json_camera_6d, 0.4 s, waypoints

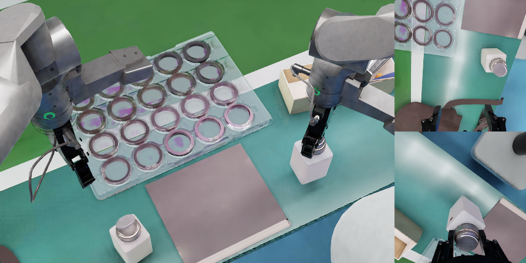R 197 17 1007, 1 52 85, -48 75 -45, 39. L -187 46 888, 0 52 85, 60 68 -42, 70. Camera 996, 0 -52 -85
{"right": {"position": [0.197, 0.017, 1.007], "rotation": [0.877, 0.406, -0.258, -0.481, 0.750, -0.454], "gripper": 0.039}, "left": {"position": [-0.187, 0.046, 0.888], "rotation": [0.797, -0.516, 0.314, 0.604, 0.680, -0.416], "gripper": 0.070}}

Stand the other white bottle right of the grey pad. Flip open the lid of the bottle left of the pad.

{"right": {"position": [0.194, 0.033, 1.012], "rotation": [0.923, 0.328, -0.203, -0.386, 0.787, -0.481], "gripper": 0.031}, "left": {"position": [-0.187, 0.046, 0.887], "rotation": [0.796, -0.517, 0.314, 0.605, 0.680, -0.415], "gripper": 0.070}}
